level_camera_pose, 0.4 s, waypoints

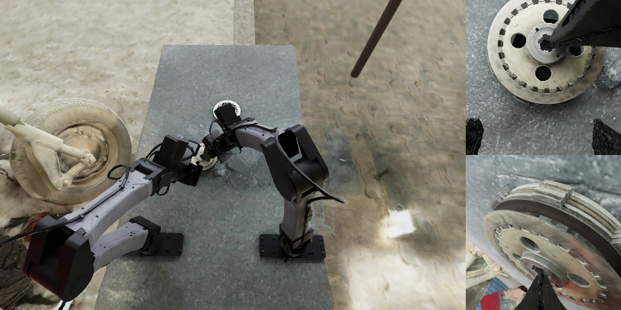R -101 797 428, -64 76 4, 53 48 -70, 0. L -148 776 365, 20 86 47, 92 0 -39, 77. Camera 842, 0 88 47, 100 0 0
R475699357436576504553548430000 L463694341520586547592500461077

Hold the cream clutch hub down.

R475700356437577503554547430000 L464699339519588543591500459076
